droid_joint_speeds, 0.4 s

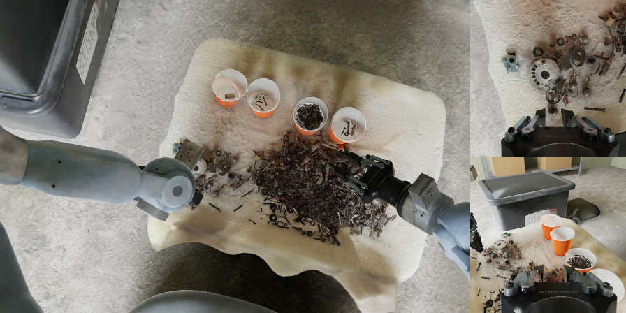R joints 9 24 -75 97 61 4 -20, 482 -129 171, 39 75 -54, 89 -46 0, 30. L joints -18 -47 91 -108 -129 17 -52, 371 160 27, 17 0 -99, -25 -97 -4, 25. Camera 132 -10 1302, 26 7 -96, 25 -97 0

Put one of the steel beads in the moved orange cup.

[0.00, 0.00, 0.00, 0.00, 0.00, 0.00, 0.00, 0.71, 0.00, 0.00, 0.00, 0.01, 0.00, 0.00, 0.00, 0.90]
